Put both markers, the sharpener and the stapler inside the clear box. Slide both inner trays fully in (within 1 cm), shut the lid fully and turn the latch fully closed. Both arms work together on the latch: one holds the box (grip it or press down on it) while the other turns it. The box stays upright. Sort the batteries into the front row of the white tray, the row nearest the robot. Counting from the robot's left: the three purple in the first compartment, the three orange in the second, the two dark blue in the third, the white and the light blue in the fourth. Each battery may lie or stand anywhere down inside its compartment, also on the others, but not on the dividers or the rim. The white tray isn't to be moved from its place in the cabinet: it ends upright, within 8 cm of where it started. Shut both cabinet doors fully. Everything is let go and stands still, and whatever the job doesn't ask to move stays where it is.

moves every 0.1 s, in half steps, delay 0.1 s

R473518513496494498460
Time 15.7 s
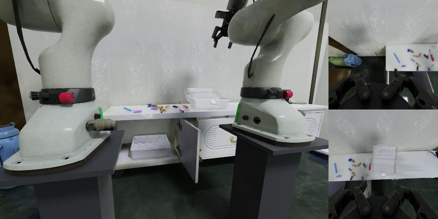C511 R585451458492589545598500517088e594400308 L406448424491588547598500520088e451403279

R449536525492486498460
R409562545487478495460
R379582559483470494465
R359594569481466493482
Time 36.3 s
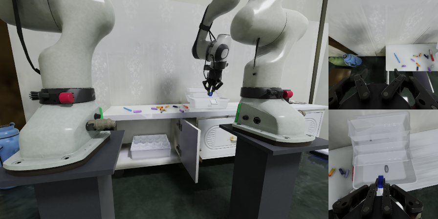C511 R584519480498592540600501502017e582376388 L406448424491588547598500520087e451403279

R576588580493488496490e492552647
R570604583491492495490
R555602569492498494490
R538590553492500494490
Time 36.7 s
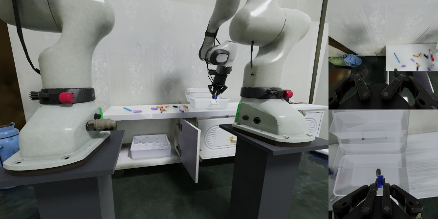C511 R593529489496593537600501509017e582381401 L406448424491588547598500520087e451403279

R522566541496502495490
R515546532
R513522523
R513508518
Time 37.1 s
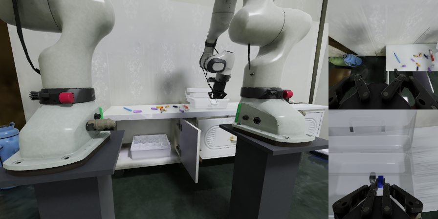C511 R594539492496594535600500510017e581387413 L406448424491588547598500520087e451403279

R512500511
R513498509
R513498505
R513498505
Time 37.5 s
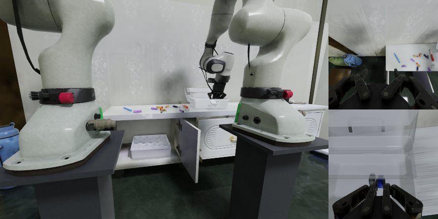C511 R594539493496594535600500510017e581388415 L406448424491588547598500520087e451403279

R513498505
R512500504
R508500502
R504502500
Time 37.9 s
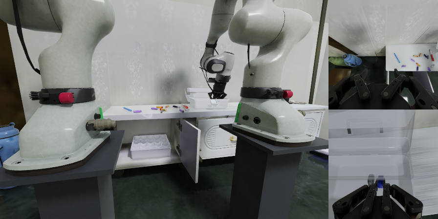C511 R595539494497593536600500509017e581388415 L406448424491588547598500520087e451403279

R504502500
hold
hold
hold
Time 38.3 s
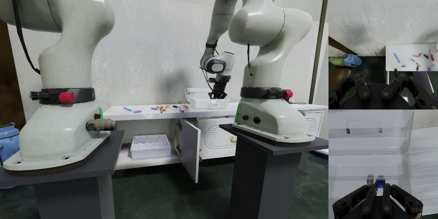C511 R596539494497593536600500508017e581388415 L406448424491588547598500520087e451403279

hold
hold
hold
R498498499500498500514
R498498499500498500511
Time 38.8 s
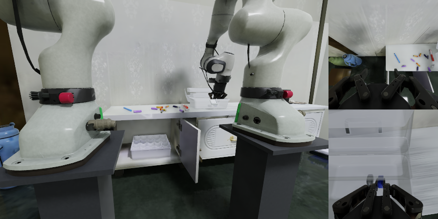C511 R596539494498593536600499508017e581388415 L406448424491588547598500520087e451403279

R498498499500498500511
R498498499500500500505
R499470488
R500442478
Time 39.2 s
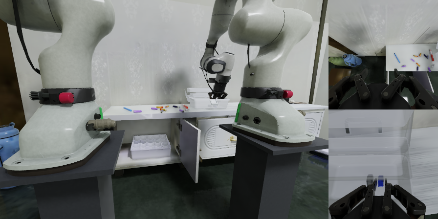C511 R596539494498593536600499509028e581387414 L406448424491588547598500520087e451403279

R495420466
R485402451
R469400443502498505500
R455406439501496507500
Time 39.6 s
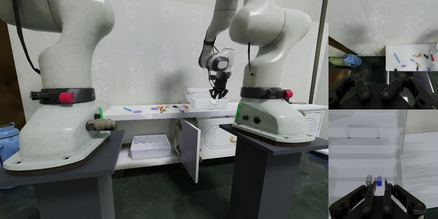C511 R598530495501593535600496509028e581383407 L406448424491588547598500520087e451403279

R419424435497492510500
R390440434496488512500
R353462435494484512500
R331480440494480512500
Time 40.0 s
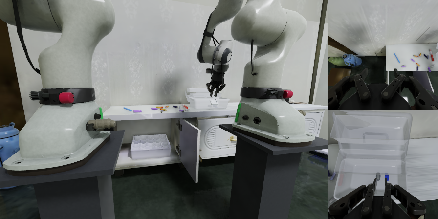C511 R585521490496594535599498515028e582378395 L406448424491588547598500520087e451403279

R319494445492480512500
R316502450491478509500
R320504452487478507500
R326506453484480505500
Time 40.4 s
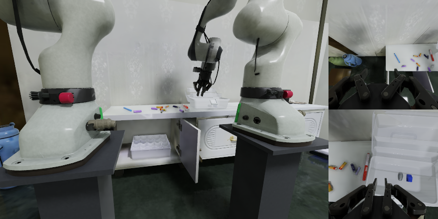C511 R557521484488594531596503527028e579377391 L406448424491588547598500520087e451403279

R331502458480482503500
R331500462478482500500
R332502463477482497500
R332504463476482494500
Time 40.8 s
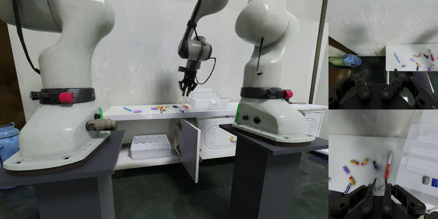C511 R530520478484597520593508537028e574377390 L406448424491588547598500520087e451403279

R332512463478484491500
R331516465479484489500
R331524465484486487500
R331528465487486486500
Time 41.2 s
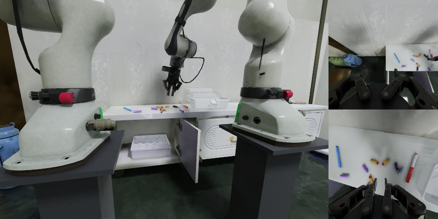C511 R504520471485598509589509545028e567380393 L406448424491588547598500520087e451403279

R333532466489486486500
R333532466490488484500
R333528466493488483500
R332524467493490483500
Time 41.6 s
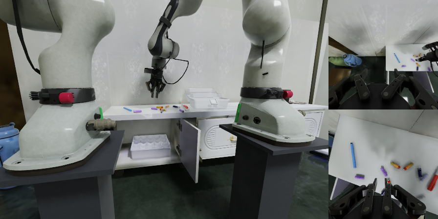C511 R478523464490599504585506552028e555386398 L406448424491588547598500520087e451403279

R342522470495490484500
R352522473495492484500
R380528481498494486500
R403532488497496487500e436568532
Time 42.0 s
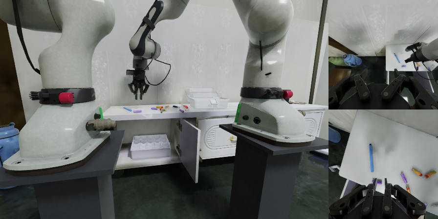C511 R455525458496600501582503558028e542394401 L406448424491588547598500520087e451403279

R435540496499498488500e452558532
R459542501500500491500
R481530506499502493500
R494516508500504496500
